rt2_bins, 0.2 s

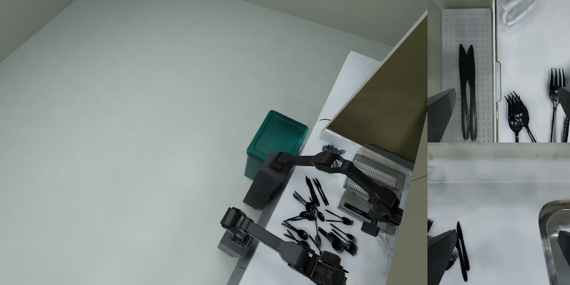R 353 -229 282, 78 -1 -63, -1 -100 0, 85. L 487 151 123, 35 1 -94, -1 -100 -1, 85. Camera -63 -363 1263, -23 37 -90, 85 52 0

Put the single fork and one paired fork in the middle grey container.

0 128 128 128 128 128 128 2 126 127 128 126 130 129 8
